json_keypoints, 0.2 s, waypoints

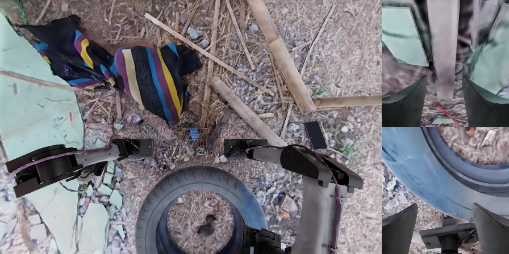R -297 -237 300, -33 7 -94, 24 97 -1, 73. L -64 490 27, -11 3 -99, 28 96 0, 46. Camera 53 3 854, 7 -1 -100, 0 -100 1
{"right": {"points": [-257.7, -246.0, 413.4, -308.3, -282.3, 300.8, -285.7, -192.2, 299.9]}, "left": {"points": [-51.5, 486.3, 145.8, -55.0, 521.6, 26.5, -73.8, 458.0, 26.6]}}

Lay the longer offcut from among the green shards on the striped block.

{"right": {"points": [-257.7, -246.1, 413.4, -308.3, -282.2, 300.8, -285.9, -192.3, 300.1]}, "left": {"points": [-51.5, 485.8, 137.2, -53.8, 520.4, 17.7, -73.0, 457.2, 18.0]}}
